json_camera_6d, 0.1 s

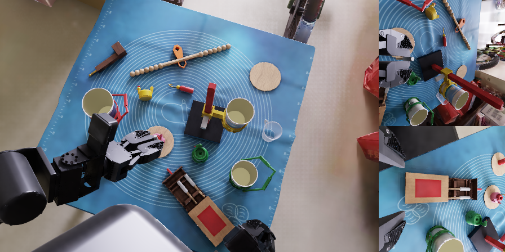R 95 276 854, -33 -12 93, 74 -65 18, 82. L -88 37 842, 59 -26 77, 76 52 -40, 9. Camera 941, 0 -28 -96
{"right": {"position": [0.095, 0.276, 0.854], "rotation": [-0.582, -0.753, -0.307, 0.741, -0.647, 0.180], "gripper": 0.082}, "left": {"position": [-0.088, 0.037, 0.842], "rotation": [0.290, -0.814, -0.503, 0.755, 0.518, -0.402], "gripper": 0.009}}

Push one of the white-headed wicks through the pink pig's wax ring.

{"right": {"position": [0.095, 0.276, 0.854], "rotation": [-0.582, -0.753, -0.308, 0.741, -0.647, 0.181], "gripper": 0.082}, "left": {"position": [-0.094, 0.026, 0.842], "rotation": [0.373, -0.674, -0.638, 0.685, 0.664, -0.300], "gripper": 0.000}}
